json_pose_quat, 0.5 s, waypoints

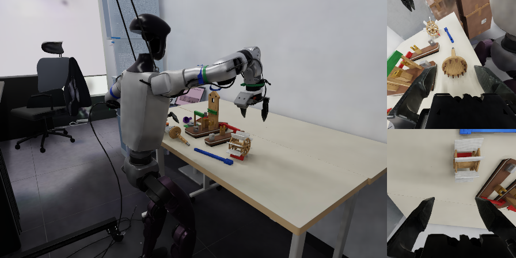R 292 -272 163, 19 1 -98, -17 98 -2, 75. L 142 87 57, 8 -92 -38, -91 8 -39, 73. Camera -405 -848 424, 55 76 -33, 81 -59 0
{"right": {"position": [0.292, -0.272, 0.163], "rotation": [0.098, -0.088, 0.991, -0.001], "gripper": 0.075}, "left": {"position": [0.142, 0.087, 0.057], "rotation": [0.275, 0.476, -0.682, 0.481], "gripper": 0.073}}

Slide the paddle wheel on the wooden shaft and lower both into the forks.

{"right": {"position": [0.261, -0.248, 0.129], "rotation": [0.066, -0.110, 0.992, 0.004], "gripper": 0.076}, "left": {"position": [0.143, 0.086, 0.055], "rotation": [0.275, 0.477, -0.682, 0.481], "gripper": 0.072}}
